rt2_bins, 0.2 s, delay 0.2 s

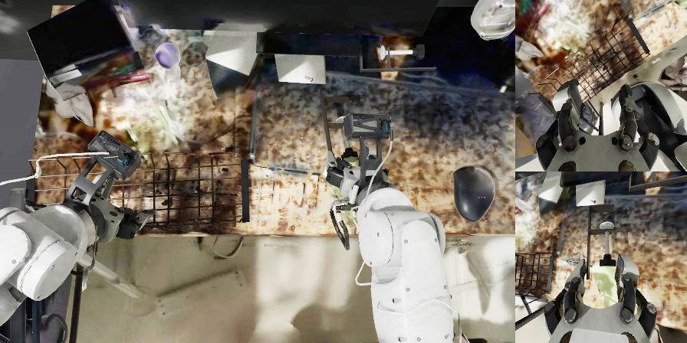R 541 -138 70, 72 25 -65, 15 -97 -21, 53. L 417 207 137, 50 -28 -82, -48 -88 0, 66. Camera 187 -12 1055, 30 2 -95, 7 -100 0

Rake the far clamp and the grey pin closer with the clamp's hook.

0 140 116 130 137 132 124 229 128 128 128 128 128 128 115
